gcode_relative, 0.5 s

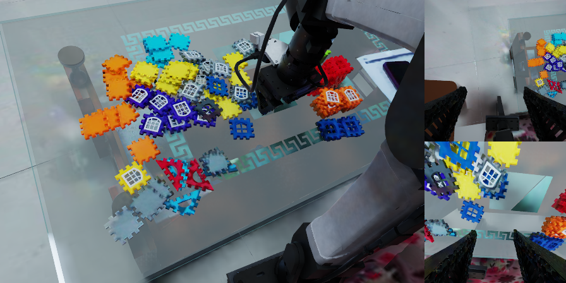R 301 -322 72, -2 1 -100, 18 -98 -1, 63. L 274 272 318, 49 1 -87, -1 -100 -2, 94. Camera 44 -6 543, 39 -30 -87, -34 -93 16

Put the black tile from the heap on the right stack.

T1 G91 G1 X42.8 Y87.5 Z-9.3 A-0.1 B-0.1 C9.3 S64.1
